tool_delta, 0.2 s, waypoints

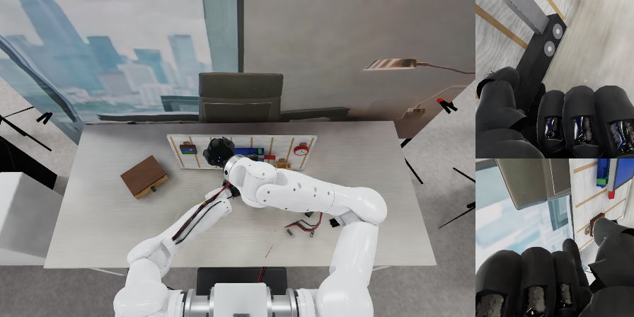R -66 805 429, 3 92 40, 67 28 -69, 26, tips -19 -130 193, -9 -163 193, -19 -118 105, -9 -115 98, 5 -116 88. L -11 1180 525, 48 -5 87, 0 100 5, 20, tips -17 139 199, -9 161 189, -13 122 113, 1 121 103, 13 122 91. Camera 1233, -1 89 45, 100 2 0

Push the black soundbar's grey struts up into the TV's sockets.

R506492526495489516499t500500500i500499500 L500500500500500500480t500500500i500500500r500500500l500500500
